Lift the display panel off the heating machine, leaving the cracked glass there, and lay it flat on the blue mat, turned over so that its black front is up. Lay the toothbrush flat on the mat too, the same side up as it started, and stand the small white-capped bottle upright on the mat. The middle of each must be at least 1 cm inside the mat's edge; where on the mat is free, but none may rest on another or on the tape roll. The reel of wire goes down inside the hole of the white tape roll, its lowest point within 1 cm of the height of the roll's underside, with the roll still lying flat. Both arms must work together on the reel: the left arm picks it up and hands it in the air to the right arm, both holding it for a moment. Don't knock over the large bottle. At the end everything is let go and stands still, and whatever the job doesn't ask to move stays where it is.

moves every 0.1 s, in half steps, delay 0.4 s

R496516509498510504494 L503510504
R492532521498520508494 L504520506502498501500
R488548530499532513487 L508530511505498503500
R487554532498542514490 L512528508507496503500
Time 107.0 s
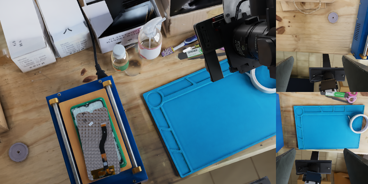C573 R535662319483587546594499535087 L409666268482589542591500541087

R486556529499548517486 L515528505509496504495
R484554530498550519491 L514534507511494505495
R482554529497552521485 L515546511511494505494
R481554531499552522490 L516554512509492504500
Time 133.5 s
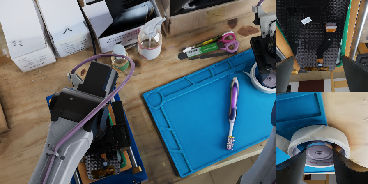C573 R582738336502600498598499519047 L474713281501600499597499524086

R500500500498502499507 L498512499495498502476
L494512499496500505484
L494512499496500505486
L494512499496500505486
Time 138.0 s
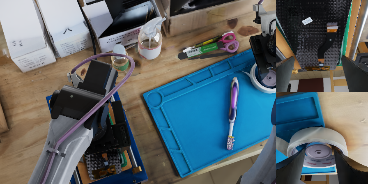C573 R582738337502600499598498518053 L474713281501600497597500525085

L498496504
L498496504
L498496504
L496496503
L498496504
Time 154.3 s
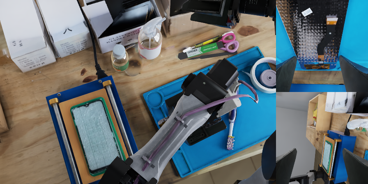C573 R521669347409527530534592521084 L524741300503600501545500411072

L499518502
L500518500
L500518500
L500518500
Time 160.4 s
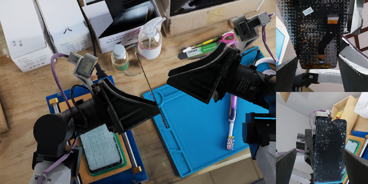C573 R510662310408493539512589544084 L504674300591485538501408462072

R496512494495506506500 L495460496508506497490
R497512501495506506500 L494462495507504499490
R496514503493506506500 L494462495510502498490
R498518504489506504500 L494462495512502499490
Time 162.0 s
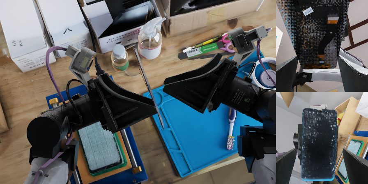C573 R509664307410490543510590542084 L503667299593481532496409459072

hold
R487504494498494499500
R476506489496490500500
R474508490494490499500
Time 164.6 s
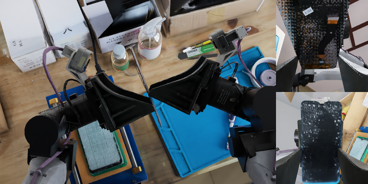C573 R502666305407491536506592539065 L501668300592481534497409459072

R495504491498492499500 L504498497
R495504491498494499500 L504498497
R495504491498494499500 L504498497
R495504491498494499500 L504498497
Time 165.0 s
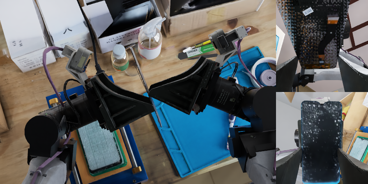C573 R502666305407491536506592538065 L501668300592481534497409459072

R495506491498494499500 L504498497
R495506491498494499500 L504498497
R495506491498494499500 L504498497
R495506491498494499500 L504498497
R495506491496494498500 L504498497
R495506491496494498500 L504498497
R495506491498494499500 L504498497
R495506491498494499500 L504498497
R495506491496494498523 L504498497
R495506491498494499523 L504498497
R495506491499492497514 L504500497
L493500506
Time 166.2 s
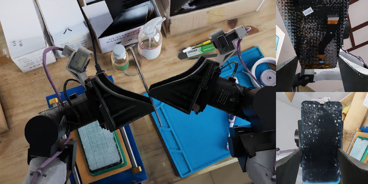C573 R502666305407491536506592539064 L501668300592481534497409459072

R506498507 L477500516500494500490
R506494510502506501500 L477500516500494500490
R506494510502506501500 L483502512
R505494509502506501500 L493504506
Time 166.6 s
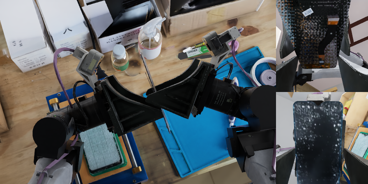C573 R500667303405492530504593537086 L506668297594481530495409458072

R503494508 L496504503
R503494508 L499504502
R504494506 L499504502
R503494504 L499504502
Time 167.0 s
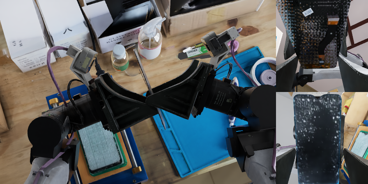C573 R500668303405493530504593537086 L503667299593481532496409458072

R502494501 L499504502
R500496500 L499504502
L501504503
L501504503
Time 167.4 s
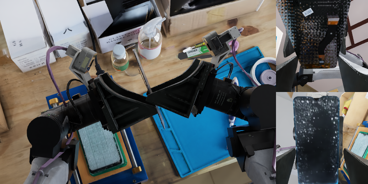C573 R501668303406492532505593536086 L503667299593481532496409458072

L501504503
L499504502
hold
hold
hold
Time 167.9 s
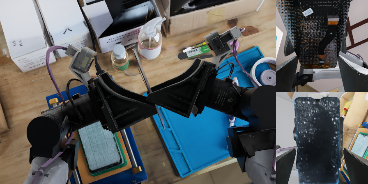C573 R501667304406492532505593537086 L503667299593481532496409458072

hold
R500498500500500500475
R500498500500500500475
R500498500500500500486
R500498500500500500491
R500498500500500500491
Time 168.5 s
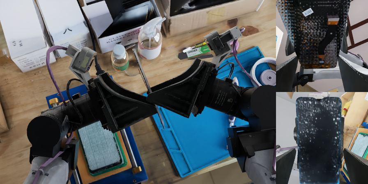C573 R501667304406492532505593537076 L503668299593481532496409458072

R500498500502500501491
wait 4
L500502500498500499516
L500502500498500499516
L500502500498500499512
hold
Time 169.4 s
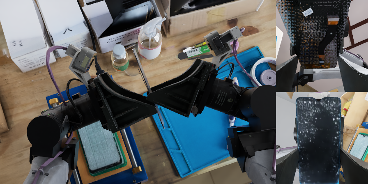C573 R501667304406492532505593537072 L503667299593481532496409458072

hold
hold
R521498508500508500490 L477506492497492501500
R543494516503516499490 L454512485495484502500
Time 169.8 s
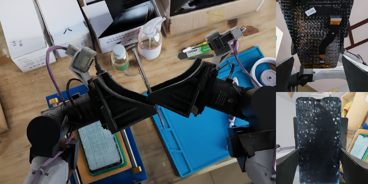C573 R501667303406491532505592539072 L503667299593481532495409458087

R551506524503524493490 L429512486495472506500
R544524523504528486490 L418496490500464513500
R527524517508520484490 L439484493511470514500
R518534517515522478490 L440482505518470517500
R512548521515524472490 L436492519512466521500
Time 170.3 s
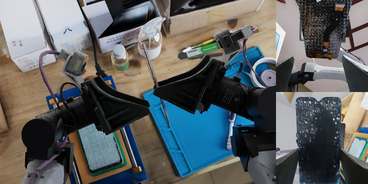C573 R507666307409492541509592537072 L496672299590484540499406465087

R509538518519522474490 L442494519509468518500
R510544516519522469490 L441480523516468523500
R508556511517522464490 L435476531514466527500
R507548508514516469490 L442472530517470526500
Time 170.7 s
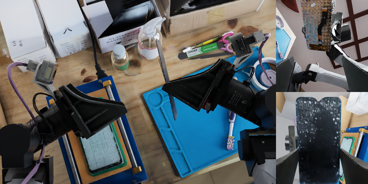C573 R510673309414502552521592532072 L484672301584493554511405470087

R512552508516516466490 L441460536521470530500
R514566502510514460490 L437462541516468532500
R510558498508510464490 L444464535517472530500
R514560498511510463490 L440462538517472534500
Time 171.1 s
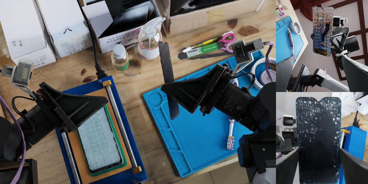C573 R512679311421511561538587533072 L474673305574502567524406476087

R517564492511508459490 L434462542512470536500
R515560492508506464490 L443462537513474533500
R518564491507504461490 L438464544512474535500
R522572486504504458490 L433476548503472537500
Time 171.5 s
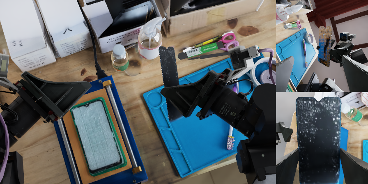C573 R514687311429523566554579530072 L465673311564512576537409483087

R520564485502502463490 L440482543503476532500
R525568485504502460490 L439484544502476534500
R527574480502500454490 L437486545497476534500
R532584473502498448490 L439484544498478532500
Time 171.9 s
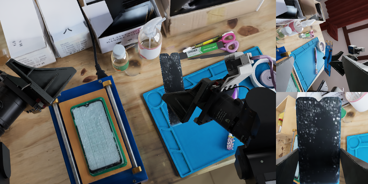C573 R516695310437535569568567529072 L456669317552521583551415490087

R536586475503496446490 L444484540501480531500
R541586475502496444490 L458486529501484527500
R541584473500494443490 L465488523501486522500
R542584471500492443490 L475490515501492516500
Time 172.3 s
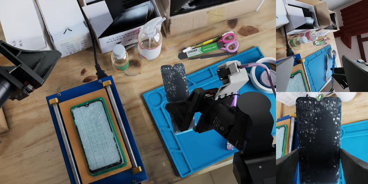C573 R519704307446547569581552528072 L447668325539531587563422500087

R544584472500490445490 L485492508501494512500
R541586475500490445490 L491494505502498510500
R537590478498488444490 L495492502501498507500
R530596483488490455490 L495492502502498505500
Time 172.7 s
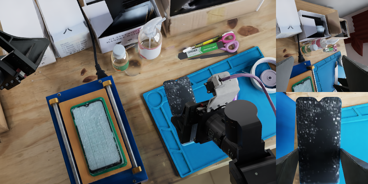C573 R524715303458560568591529530072 L442667328530535589569428505087

R525600490481496465490 L496492503502500505500
R519574489484498477490 L497494501
R512546484489496486490 L500494500
R507520486496496494490
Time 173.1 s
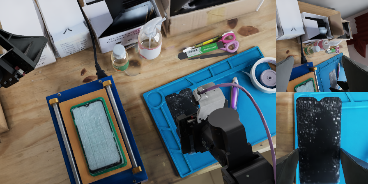C573 R527726300470570565593507535072 L441667329528536589570429506087

R502512490498496495490
R503514488497496496516
R501514487497496496516
R501512487497496496512
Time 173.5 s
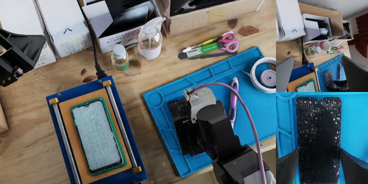C573 R529734300477576561594501534072 L440666329528536589572431506087

R502508492
R502504496
R502504496
R502480496491500496500
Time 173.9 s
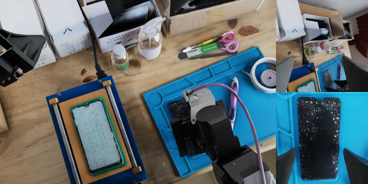C573 R529736299477577560594500535086 L440666329528536589572431506087

R502458496484500492500
R491428515487502494500
R476402542498506499500
R472414544505506504500
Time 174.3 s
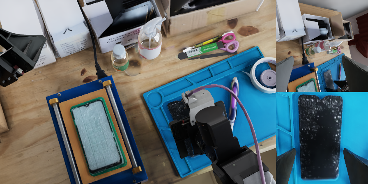C573 R529736298478578558593500536086 L440666329528536589572431506087

R464432554506510505488
R454444560506514507488
R446442572506518507493
R442446577506520510491
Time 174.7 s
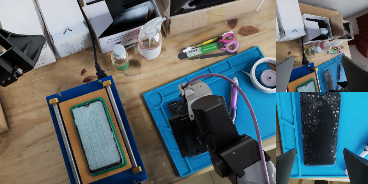C573 R529727299483584551593497536086 L440666329528536589572431506087

R438444581508522511492
R436446580508522511495
R435450578508522511491
R433450577508522511491
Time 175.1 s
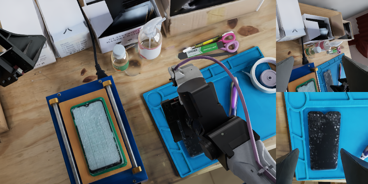C573 R522722307485585551594497533072 L440666329528536589572431506087

R433452577508522511495
R431452576508522511495
R432456570507522508495
R434458564507522508500
